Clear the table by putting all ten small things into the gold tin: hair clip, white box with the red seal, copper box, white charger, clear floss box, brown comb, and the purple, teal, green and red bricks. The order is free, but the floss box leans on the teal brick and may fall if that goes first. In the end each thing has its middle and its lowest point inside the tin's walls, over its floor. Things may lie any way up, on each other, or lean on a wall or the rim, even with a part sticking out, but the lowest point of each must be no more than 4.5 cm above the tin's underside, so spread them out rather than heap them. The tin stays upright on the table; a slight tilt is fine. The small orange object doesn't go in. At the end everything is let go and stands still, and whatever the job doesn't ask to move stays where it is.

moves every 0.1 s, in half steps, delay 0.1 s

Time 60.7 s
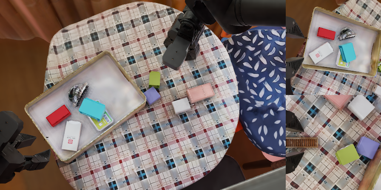C576 R527739344500600500412500548046e577614304 L435712269522594526576500436044e397601188

R498508499
hold
hold
hold
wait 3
R500500500500500500460
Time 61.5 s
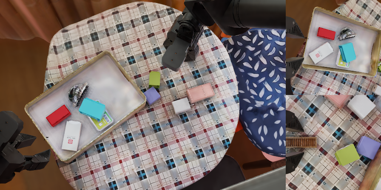C576 R526741343500600500412500548046e576615304 L435712269522594526576500436044e397601188

R500500500500500500460
R500500500500500500464
R500500500500500500477
R500500500500500500477
R500500500500500500477
R485462493499498502490
R470424488501498503490
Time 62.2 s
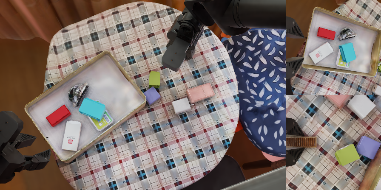C576 R526740343500600500412500547024e577614304 L435712269522594526576500436044e397601188

R439408482503496509490
R416412473502494513490
R446448478501496509490
R485480495
R506500502
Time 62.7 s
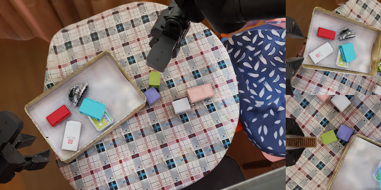C576 R513723338493600502411493544024e581605308 L435712269522594526576500436044e397601188

hold
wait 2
R473500493501498503490e488508498
R402502470505490510490e459532489
R322496433506484521490e430558475
R281488403503486528490e418572460
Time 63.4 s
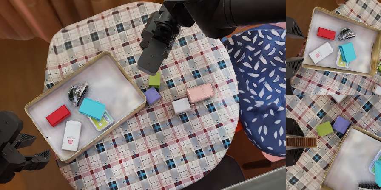C576 R495723334486599506409485539024e576609306 L435712269522594526576500436044e397601188

R299480400501492530490e424568456
R368482427498498520490e451546465
R445492467498502508490e478520482
R491500495
hold
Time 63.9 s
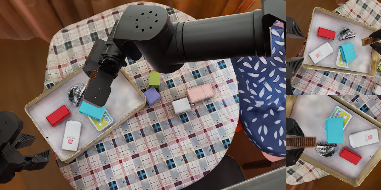C576 R467720320472596505411472536024e563620299 L435712269522594526576500436044e397601188

hold
hold
R502528501
R502550501
R503544497
R501538496
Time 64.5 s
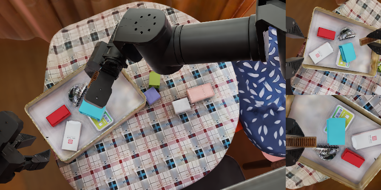C576 R467727320473596505411473536024e561622297 L435712269522594526576500436044e397601188

R498534499
R501534496
R501528496
R501522498
R501518498
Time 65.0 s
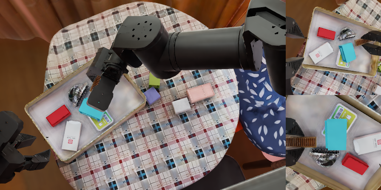C576 R467733320472596505411473536024e558625294 L435712269522594526576500436044e397601188

R498516499
R499516497
R499516497
R501514498
R501508498
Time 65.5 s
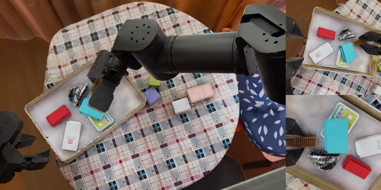C576 R467737320473596505411473536024e555626292 L435712269522594526576500436044e397601188

hold
hold
hold
R498498499500498500532
R498496499500498500532
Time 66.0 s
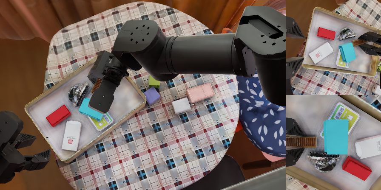C576 R467738320473596505411473536026e557626293 L435712269522594526576500436044e397601188

R515460501498504499528
R530424499496510501513
R559412500491522501500
R582420495487532500500
R594428489484534499500
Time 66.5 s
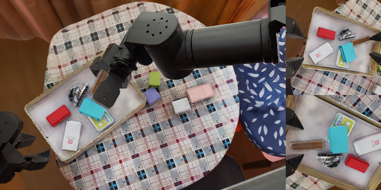C576 R476725319474596504415475547055e569622298 L435712269522594526576500436044e397601188

R594434489484536499500
R554460495492522499500
R515486494
R499498496
hold
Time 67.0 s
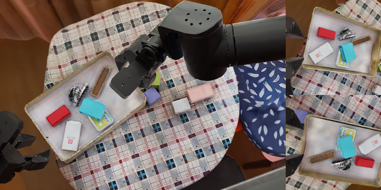C576 R490715318475597501426480564055e589620300 L435712269522594526576500436044e397601188

hold
R520508496494506500500e519506494
R573532490484524503500e564518479
R644558486474544502500e616524456
R700572481472556495500e645518436
R719564479475558492500e646500428
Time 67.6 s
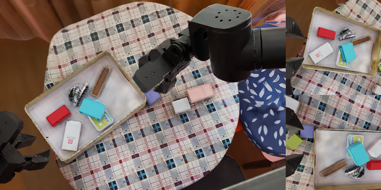C576 R515724316474596494446490584055e603622294 L435712269522594526576500436044e397601188

R699546477482548490500e622484435
R638524484490530491500e580480457
R558508492497512495500e532490481
R509498497
R498496499
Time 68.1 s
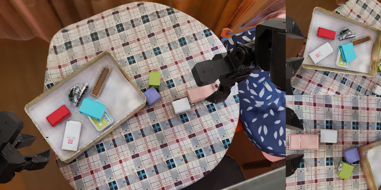C576 R543731313478597492467500594055e623620284 L435712269522594526576500436044e397601188

hold
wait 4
R498512499499500502506
R496522499499500502506
R495528496498500499505
R493524496
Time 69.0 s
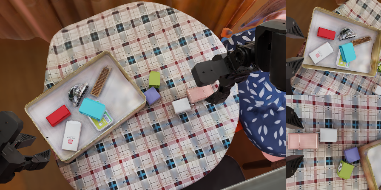C576 R543733313477597492467500594060e622621284 L435712269522594526576500436044e397601188

R495520496
R497518497
R495516496
R495516496
R497516497
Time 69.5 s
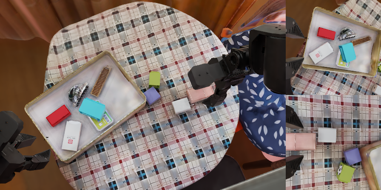C576 R542737313477597492467500594061e620624284 L435712269522594526576500436044e397601188

R497514497
R499508497
hold
hold
hold
R500502500500500500460
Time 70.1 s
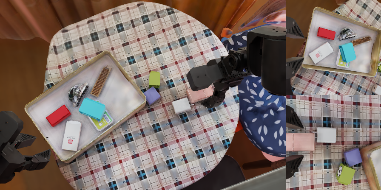C576 R541739312477597492467500594061e619625284 L435712269522594526576500436044e397601188

R498500499500500500460
R498500499500500500460
R498500499500500500460
R498500499500500500460
R498500499500500500460
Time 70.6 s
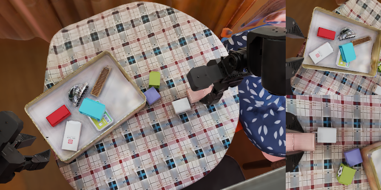C576 R541739312477597492467500594041e619625284 L435712269522594526576500436044e397601188

R487468500
R477438499
R442418504502498501490
R416418506502496501490
R432446503503496503490
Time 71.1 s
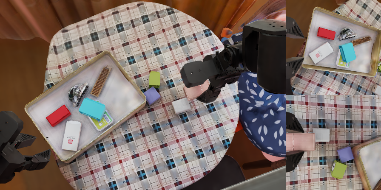C576 R533726312479597491467501594041e618623286 L435712269522594526576500436044e397601188

R471478505
hold
hold
hold
R477482501501494498490
R451468501501490498490
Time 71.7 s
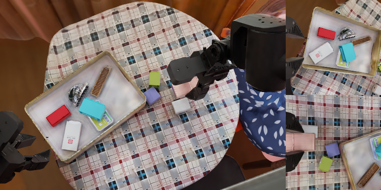C576 R529723312480598492465500594041e612624289 L435712269522594526576500436044e397601188

R426468501504488499490
R425480503505490497490
R425492498503488497490
R425496503503488497490
R428498502503490497490
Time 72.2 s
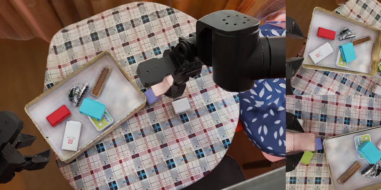C576 R512719312482598493457498590041e600625294 L435712269522594526576500436044e397601188

R426498501503490497490
R426498501503490497490
R427498503503490497490
R427498503503488497490
R427498503504488495490
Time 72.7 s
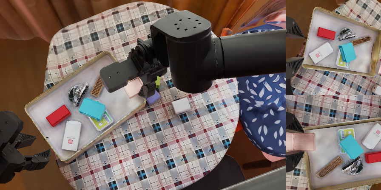C576 R494719312485599494449498586041e581626297 L435712269522594526576500436044e397601188

R436510502504490495490
R442520502503492497490
R464542501503492497490
R477550501503490497490
R492538499501494496490
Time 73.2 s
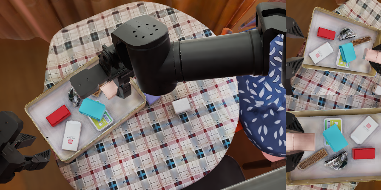C576 R480726313489599496440497580041e564627294 L435712269522594526576500436044e397601188

R498534499
R500534500
R504536499501498498490
R503528499
R501522498
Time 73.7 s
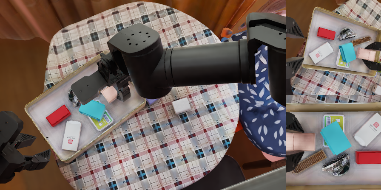C576 R480733313490599497439497579041e560629291 L435712269522594526576500436044e397601188

R501518498
R501516498
R501516498
R500516500500498500490
R501514498
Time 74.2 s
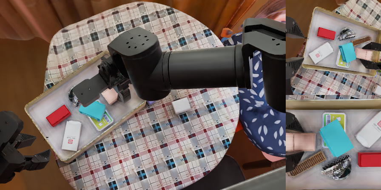C576 R480737313490599497439497579041e558630290 L435712269522594526576500436044e397601188

R500508500
R499504497
hold
hold
hold
